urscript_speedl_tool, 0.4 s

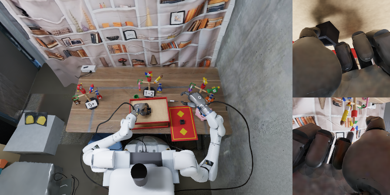R 243 1087 573, -65 64 39, 0 52 -85, 38, tips -40 -141 234, -38 -188 234, -9 -140 134, 11 -142 126, 27 -153 114. L -13 1264 554, 50 86 3, -19 7 98, 34, tips -41 147 228, -41 192 229, -13 148 138, 9 151 137, 24 157 120. Camera 1416, -2 88 47, 100 2 0

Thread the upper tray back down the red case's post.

speedl(in_tool([0.000, 0.000, 0.000, 0.00, 0.00, 0.00]), a=5) # right
rq_move(158) # right
set_thumb([0.000, 0.000, 0.000]) # right
set_index([0.000, 0.000, 0.000]) # right
set_middle([0.000, 0.000, 0.000]) # right
set_ring([0.000, 0.000, 0.000]) # right
set_little([0.000, 0.000, 0.000]) # right
speedl(in_tool([0.009, -0.001, 0.014, 0.00, 0.00, 0.00]), a=5) # left
rq_move(255) # left
set_thumb([0.000, 0.000, 0.000]) # left
set_index([0.000, 0.000, 0.000]) # left
set_middle([0.000, 0.000, 0.000]) # left
set_ring([0.000, 0.000, 0.000]) # left
set_little([0.000, 0.000, 0.000]) # left
